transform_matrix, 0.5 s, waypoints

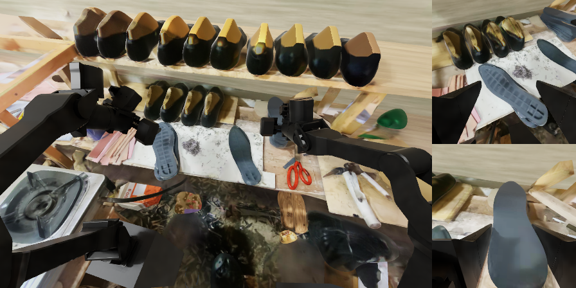R 520 -77 87, 79 18 -58, 22 -97 0, 56. L 316 339 184, 63 -21 -74, -31 -95 0, 86. Camera 3 36 591, 58 16 -80, 26 -97 -1
right matrix: 0.564 0.225 0.795 0.520 0.133 -0.974 0.181 -0.077 0.815 0.004 -0.579 0.087; gripper: 0.056
left matrix: 0.709 -0.310 0.634 0.316 -0.228 -0.951 -0.210 0.339 0.667 0.004 -0.745 0.184; gripper: 0.086

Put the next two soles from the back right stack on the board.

right matrix: 0.403 0.435 0.805 0.357 0.198 -0.900 0.387 0.002 0.893 0.003 -0.450 0.088; gripper: 0.045
left matrix: 0.709 -0.310 0.634 0.316 -0.229 -0.951 -0.209 0.339 0.667 0.004 -0.745 0.184
